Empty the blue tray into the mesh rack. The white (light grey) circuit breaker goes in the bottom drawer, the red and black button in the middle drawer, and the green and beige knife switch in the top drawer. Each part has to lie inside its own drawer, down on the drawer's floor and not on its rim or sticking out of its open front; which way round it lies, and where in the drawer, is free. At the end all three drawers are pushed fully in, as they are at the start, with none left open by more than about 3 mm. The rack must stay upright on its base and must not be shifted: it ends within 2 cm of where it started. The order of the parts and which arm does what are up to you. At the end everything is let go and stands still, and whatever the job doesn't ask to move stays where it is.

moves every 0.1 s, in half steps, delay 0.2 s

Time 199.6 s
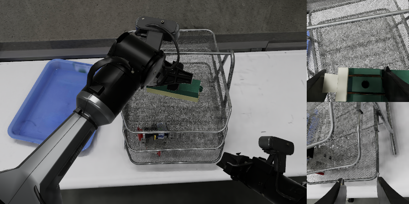C555 R544657317457558569584555506036 L500622350515580558597499477060

R492480508514492495500 L502566502
R492480508514492495500 L502548502
R494480508514492495500 L502536500
R494480508514492497500 L500532498
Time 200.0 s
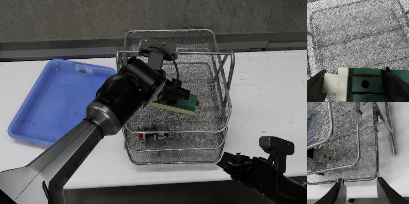C555 R544657317457558569584555505036 L500635350513581557597500477060

R492480508514492495500 L500532498
R492480508514492495500 L498530498
R494480508514492495500 L498518498
R492480508514492497500 L496514496
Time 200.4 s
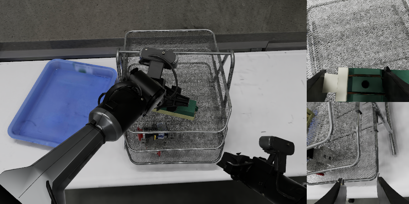C555 R544657317457558569584555505036 L501640351514580559597499478060

R492480506514492497500 L494512494496502504522
R492480506514492497500 L494512492496500506522
R492480508514492495500 L492512492496500506519
R492480508514492495500 L492512492496500504500
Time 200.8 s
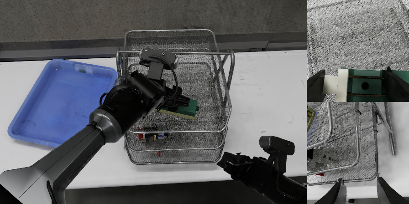C555 R544657317457558569583555505036 L501640351515579560597499478078

R492480508514492495500 L494512492496500504500
R492480508514492497500 L494514492496500504500
R492480508514492497500 L494514492494500504500
R492480506514490497500 L492488490494500504500
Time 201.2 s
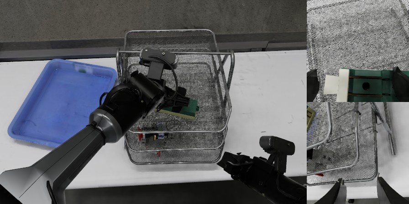C555 R544657318458558570583555505036 L501640351515579560597499477081

R492480506514490495500 L491464486494500506500
R492480508514492495500 L477440467492498506500
R494480508514492495500 L464428448490498506500
R494480508514492495500 L459450436490498504500
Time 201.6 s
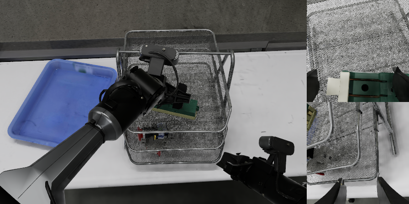C555 R544657317457558569583555506036 L501635352515578560597499478081

R492480508514492497500 L459476436490500504500
R492480508514492497500 L462502444490500506500
R492480508514492497500 L468518453488500507500
R494480508514492495500 L472524461488500507500
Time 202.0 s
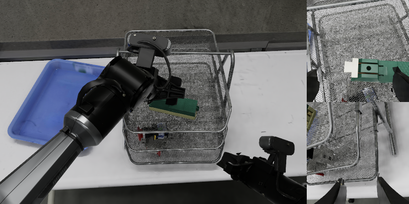C555 R544657317457558569583555505036 L496623343515578561598498478081

R494480508514492495500 L479524471488500505500
R492480508514492495500 L481526475488500505500
R492480508514492495500 L481528477488500507500
R492480508514492497500 L479528475488498507500
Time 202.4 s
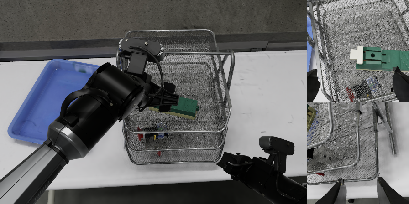C555 R544657317457558569584555506036 L494622339516578561598498478081

R492480508514492497500 L479528475488498507500
R492480508514492497500 L479528475490498508500
R492480508514492495500 L481528477490498508500
R492480508514492495500 L485528483490500508500
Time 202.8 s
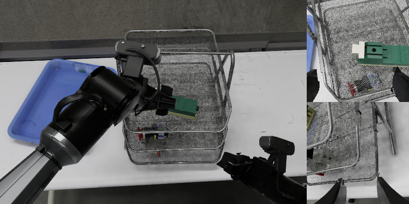C555 R544657317457558569583555505036 L492621337515578560598498478081

R494482506512492497500 L488528489490500508500
R494482506510494498500 L490530492490500508500
R494484506510494498500 L490532492488498507500
R494484506510496498500 L490532492488498507500
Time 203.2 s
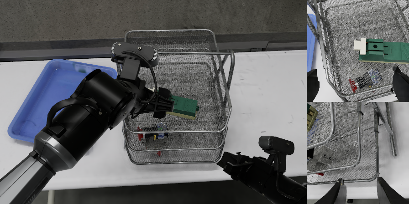C555 R544657317457558569584554507036 L491621336515578560598498478081

R496484508510496498500 L490530492490498508500
R496484508510496498500 L490530492490498508500
R494484506510496498500 L490530494490500508500
R494484506510496498500 L490530494490500508500
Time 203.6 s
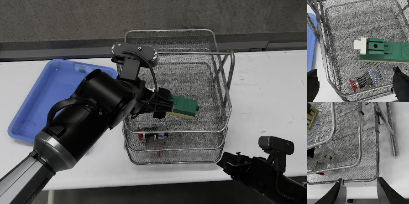C555 R544657317457558569584554507036 L491621335515578560598498478081

R494484506510494498500 L490530494490500508500
R494484506510494498500 L490530494490498506500
R494484506510494498500 L490530494490498506500
R494484506510494498500 L490530494490498508500
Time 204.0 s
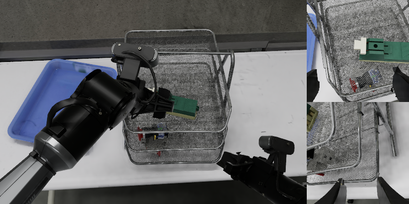C555 R544656317457558569584554507036 L491621335515578560598498478081

R496484506510496498500 L490530494490500508500
R496484508510496498500 L490530494490500508500
R496484508510496498500 L490530494490500508500
R496484508510496498500 L490530494490498506500
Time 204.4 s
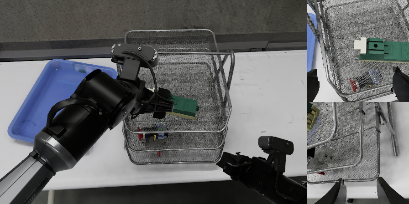C555 R543656317457557569584554508036 L491621335515578560598498478081

R496484506510496498500 L490530494490498506500
R496484506510496498500 L490530494490498506500
R496484508510496498500 L492530494490500508500
R496484506510496498500 L492530494490500508500
R496484506510496498500 L492526494490498506500
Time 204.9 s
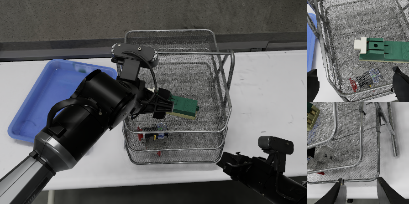C555 R543656317457557569584554508036 L491622335515579560598498478081

R496484506510496498500 L492526494490498506500
R496484506510496498500 L492524496492498506500
R496484506510496498500 L492524496492500506500
R496484506510496498500 L494524496492500506500
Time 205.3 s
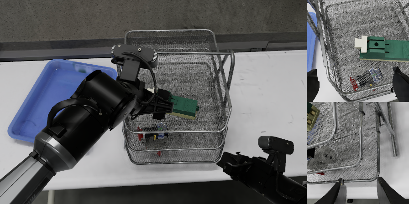C555 R543656317457557570584554508036 L491622335515579559598498478081

R496484506510496498500 L492524496492500506500
R496484506510496498500 L494524496492500506500
R496484506510496498500 L494524496492500506500
R494484506510496498500 L494524496492498506500
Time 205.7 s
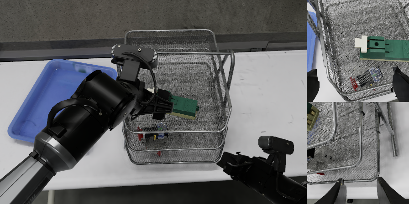C555 R543656318457557570584554508036 L491622335515579559598498478081

R494484506510496498500 L494524496492498506500
R494484506510496498500 L494524496492500506500
R494484506510494498500 L494524496492500506500
R494484506510494498500 L494524496492500506500
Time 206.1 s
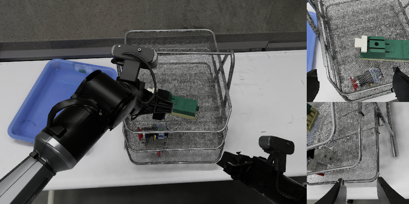C555 R544656318457557570584554507036 L491622335515579559598498478081

R494484506510494498500 L494524496492498506500
R494484506510494498500 L494524496492498506500
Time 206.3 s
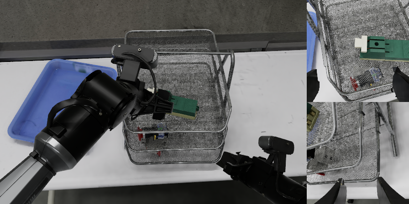C555 R543656318457557570584554507036 L491622335515579559598498478081

done
